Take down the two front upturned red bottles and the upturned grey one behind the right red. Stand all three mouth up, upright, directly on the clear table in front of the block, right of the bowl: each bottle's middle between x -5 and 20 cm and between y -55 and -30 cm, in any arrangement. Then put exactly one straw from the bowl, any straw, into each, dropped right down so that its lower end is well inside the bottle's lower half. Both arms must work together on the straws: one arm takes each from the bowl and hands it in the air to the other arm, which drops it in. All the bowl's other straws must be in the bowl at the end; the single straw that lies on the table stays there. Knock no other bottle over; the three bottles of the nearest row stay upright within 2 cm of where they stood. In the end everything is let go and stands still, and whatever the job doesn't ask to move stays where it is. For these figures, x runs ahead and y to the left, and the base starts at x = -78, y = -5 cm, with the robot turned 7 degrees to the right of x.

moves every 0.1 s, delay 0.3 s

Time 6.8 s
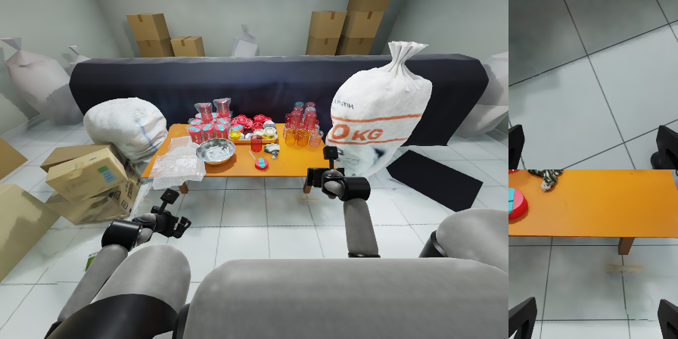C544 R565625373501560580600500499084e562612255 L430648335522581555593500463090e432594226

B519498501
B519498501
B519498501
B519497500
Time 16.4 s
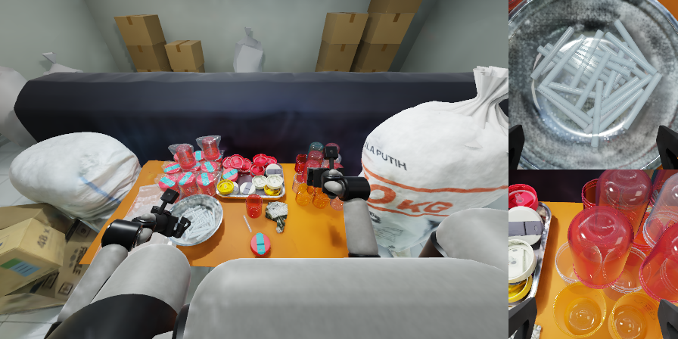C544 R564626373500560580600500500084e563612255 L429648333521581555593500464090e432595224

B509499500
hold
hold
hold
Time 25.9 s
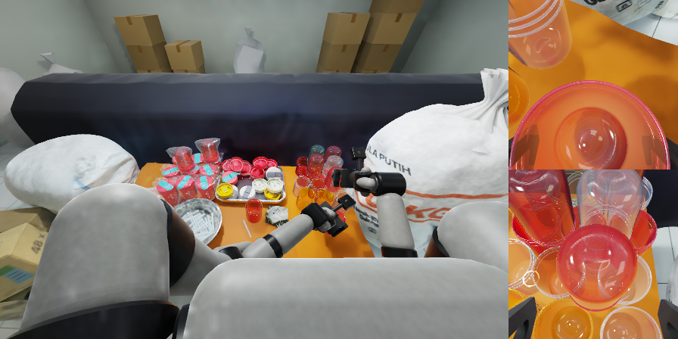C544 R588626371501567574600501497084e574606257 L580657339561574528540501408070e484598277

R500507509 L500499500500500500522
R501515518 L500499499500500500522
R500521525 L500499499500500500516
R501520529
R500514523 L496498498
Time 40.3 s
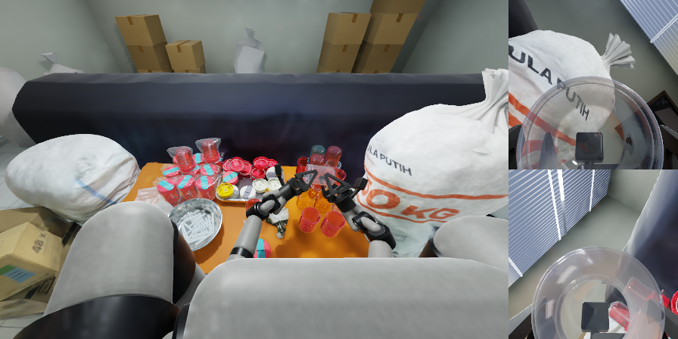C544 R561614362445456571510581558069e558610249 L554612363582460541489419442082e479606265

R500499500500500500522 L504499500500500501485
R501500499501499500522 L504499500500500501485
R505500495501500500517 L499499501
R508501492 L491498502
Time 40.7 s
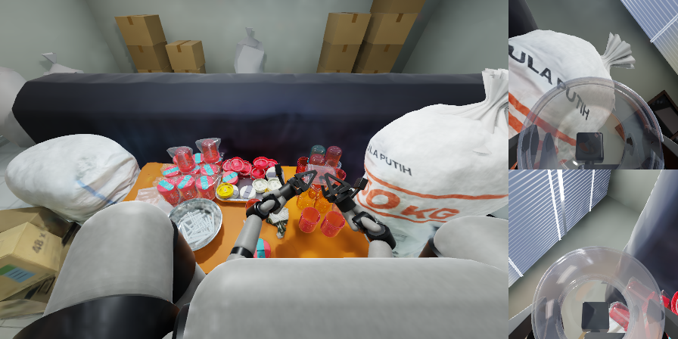C544 R561613362445456571510581558071e558610249 L554612363582460541489419442070e479606265

R520499487 L485504495502501506490
R530496482 L479509488504502512490
R536489486 L483521473508504523490
R535483493 L490530459511505530490
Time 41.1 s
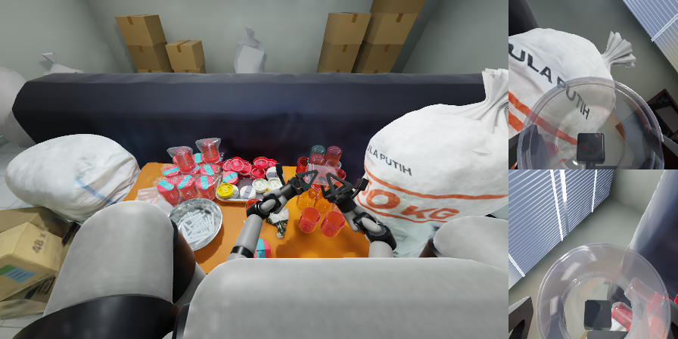C544 R563613360445454570509580559089e559610248 L554612363583461540490419442070e478606265

R528482499 L495534449511507533490
R520483503 L495537447510506534490
R510494501 L493535450512506535490
R507500500 L494533449512507534490
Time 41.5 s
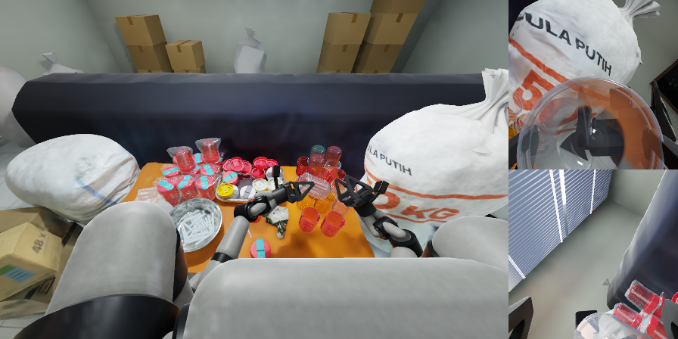C544 R575609356446455571510581558089e564609246 L549619352594486531512428431070e466607259

R504501499 L493533450511507534490
R504502499 L494533452511506534490
R504501499 L508531463512506533490
R504501499 L521528476512506532490
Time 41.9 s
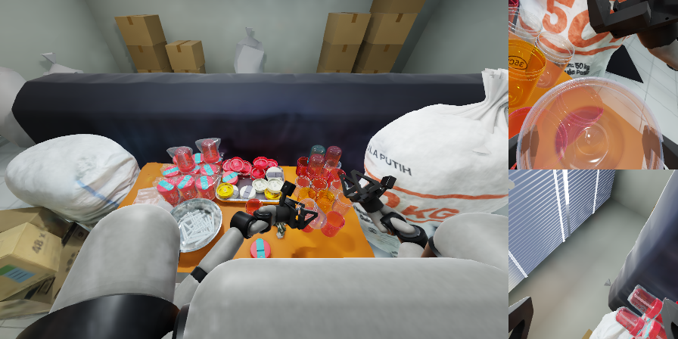C544 R578606357445455570510580559089e566609248 L548633332593528525536454419070e452604252

R503501499 L537524495511505526490
L547522506510504521490
L537518510507502512490
L527513507503501504490
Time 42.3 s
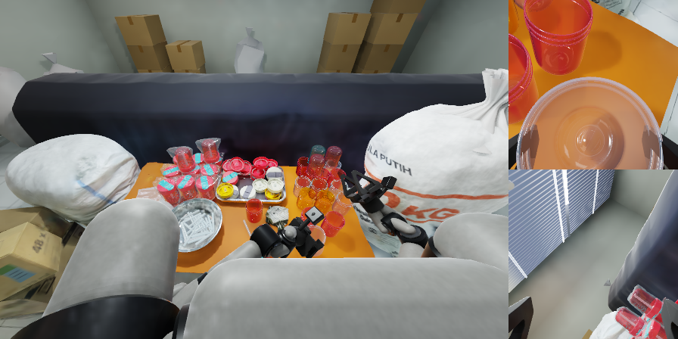C544 R579606356445455570510580559089e566609248 L554648316572565524542486410070e452602255

L510511506
L503507502
L502499502
L501499502
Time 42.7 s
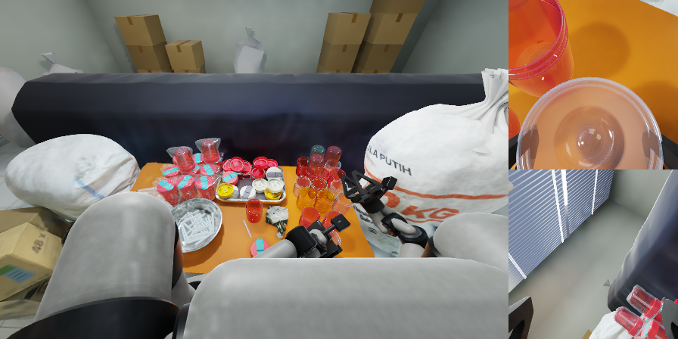C544 R579606356445455571510580559089e566609248 L566657317561574526540499408070e467604262

hold
hold
hold
hold
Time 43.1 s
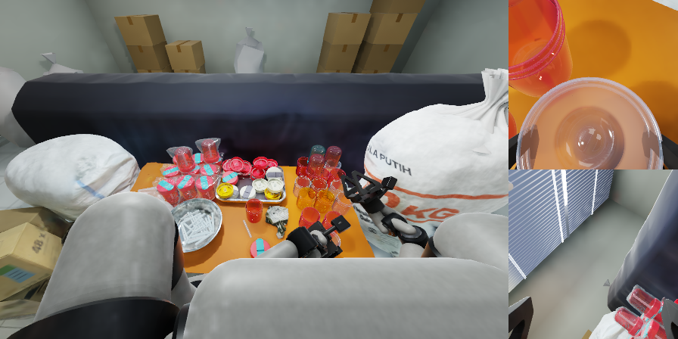C544 R579606356445455571510580559089e566609248 L567658318561574526540500408070e468604263

hold
L499499502
hold
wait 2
L500499500500500500521
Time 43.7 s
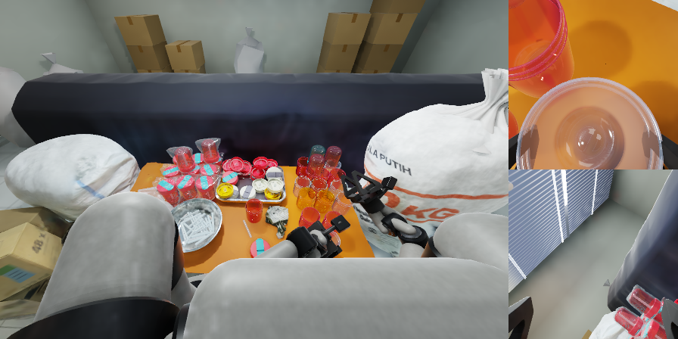C544 R579606356445455571510580559089e566609248 L567658318562574527540500408070e468604263

L500499500500500500521
L500499500500500500516
hold
L494497497
L488495495
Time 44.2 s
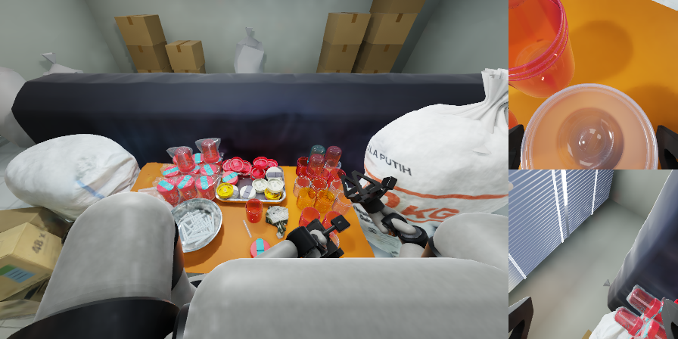C544 R579606356445455571510580559089e566609248 L567658318561574527540500408088e467604262

L473489491
L461486487498499501500
L452478494498497503500
L448472503497495504500
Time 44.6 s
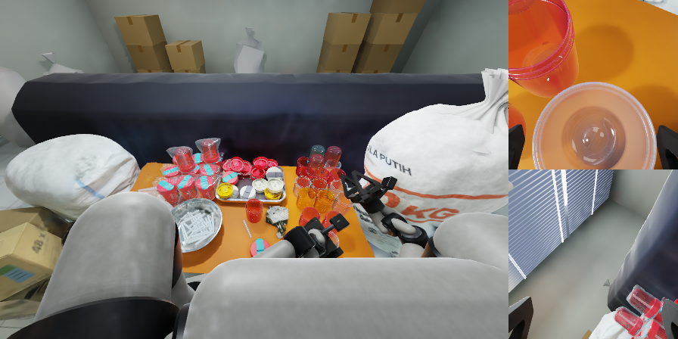C544 R579606356445455571510580559089e566609248 L564655318563573528540501409089e464603262

L447466510496494504500
L446466514497494504500
L442479510496494505500
L438493504495494505500
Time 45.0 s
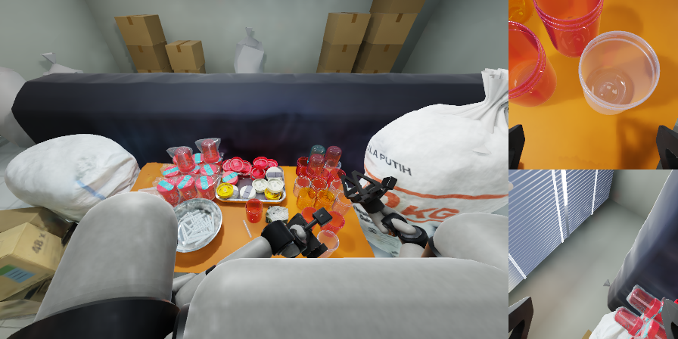C544 R579606356445455571510580559089e566609248 L547644318559575529546499411089e450600258

L433505500494493505500
L433512495493493504500
L434514493492493504500e462474483
L436512494492493504500e460465491
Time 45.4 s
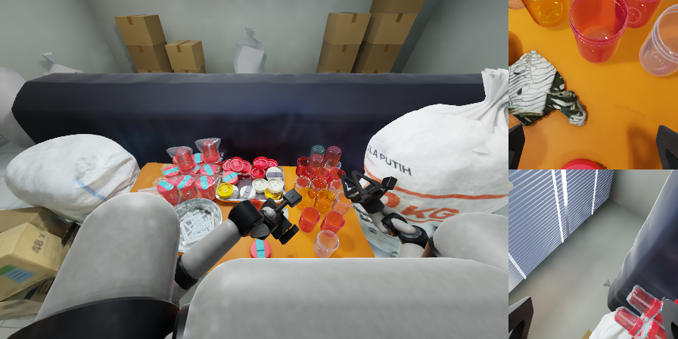C544 R579606356445455571510580559089e566609248 L522635326551579535556500417089e437595256

L433510500495493505500
L432509501495493505500
L436512495493493504500
L438513494493493503500e477467491
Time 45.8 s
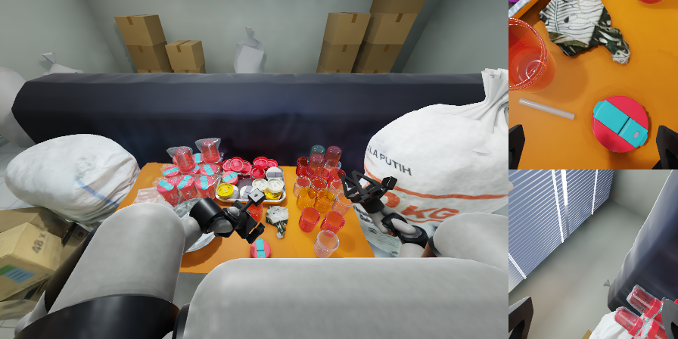C544 R579606356445455571510580559089e566609248 L494639328542584535566498425089e423585249

L437517493492492503475e480467493
L434519492493492505475
L439526487493491505460
L445534478491490504471
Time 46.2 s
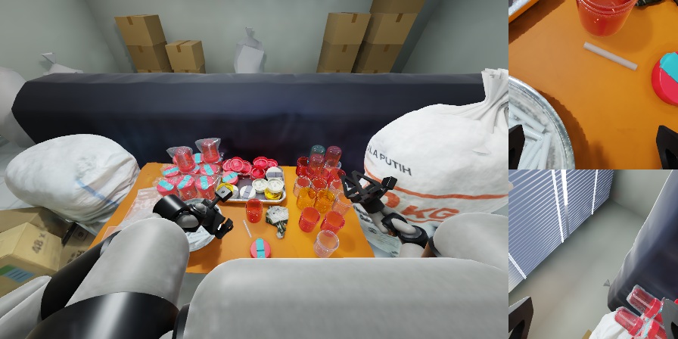C544 R579606356445455571510580559089e566609248 L466642330533588535575498434083e414575244

L450537475491490503469
L451533478493490503486
L464524484495493502495
L477516488496496501500
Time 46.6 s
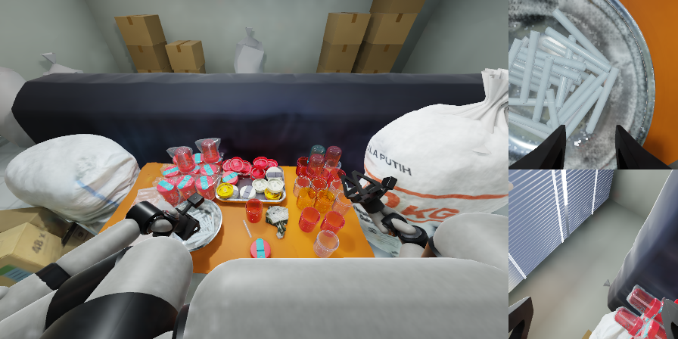C544 R579606356445455571510580559089e566609248 L440652328520592533584501446028e411569240

L492507493
L499504495
L502502496
L502501497
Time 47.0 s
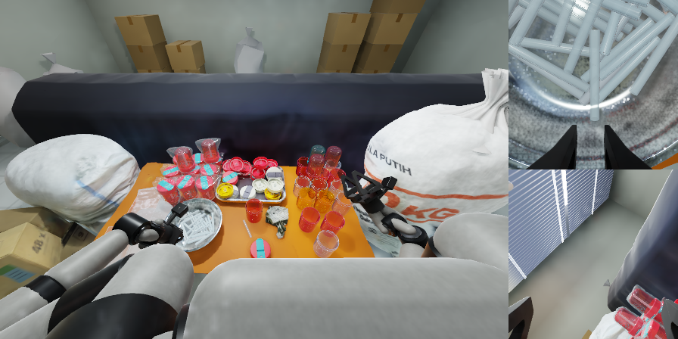C544 R579606356445455571510580559089e566609248 L426660323513594530589502455018e411570238

L502501497
L502501497
L501500498
hold
hold
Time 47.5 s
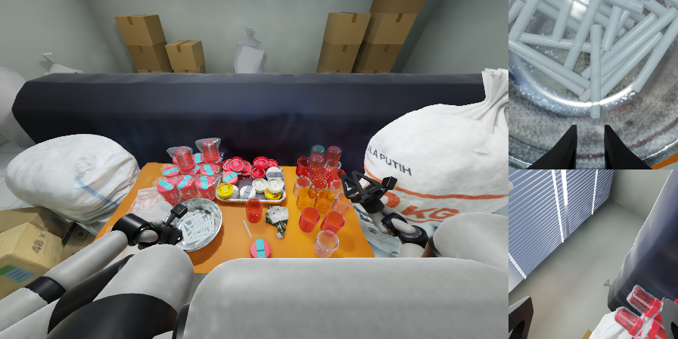C544 R579606356445455571510580559089e566609248 L426660323514595529589501455018e411570238

L503509503501500498500
L506518508504500497500
L508524513505499497500
L508523520506499498500
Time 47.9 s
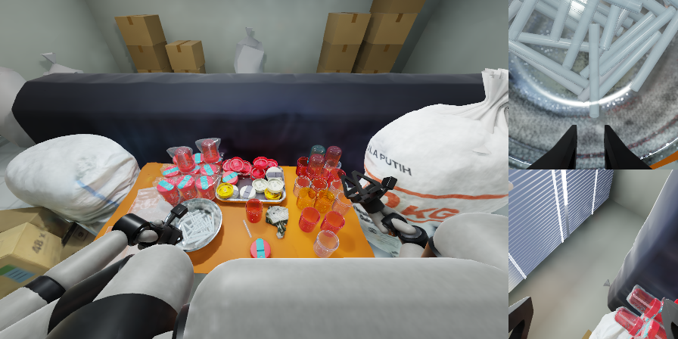C544 R579606356445455571510580559089e566609248 L426661322515595529589500454018e411571238

L507516518505499498500
L506510512502499498500
L504505506
L504503502
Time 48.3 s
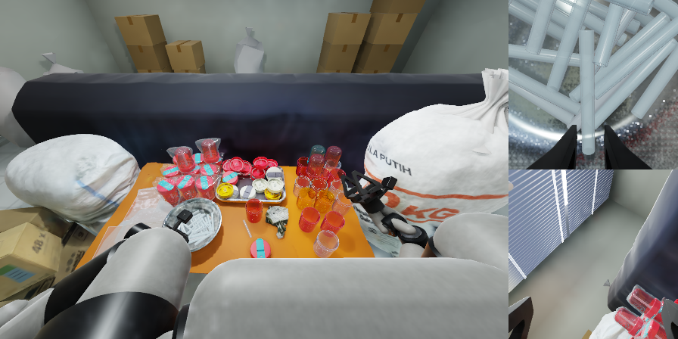C544 R579606356445455571510580559089e566609248 L429672325517593533589500454018e414576241

L502501500
L502501499
L503501499500500500482
L503501499500500500482
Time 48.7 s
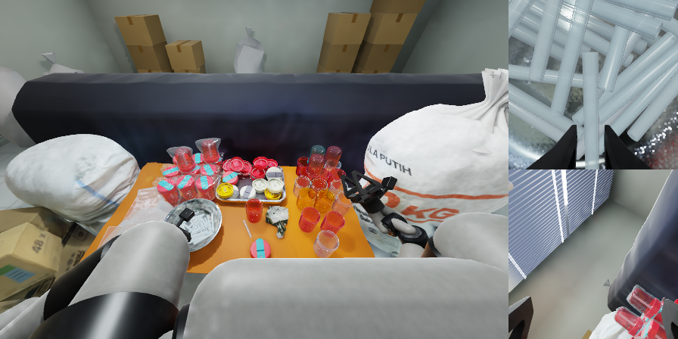C544 R579606356445455571510580559089e566609248 L429674328518592534589500454018e416578243

L502501500500500500493
L501500500500500500495
R493501501500498498491 L501496499500500500495
R486502501500496497491 L500492500500500500495
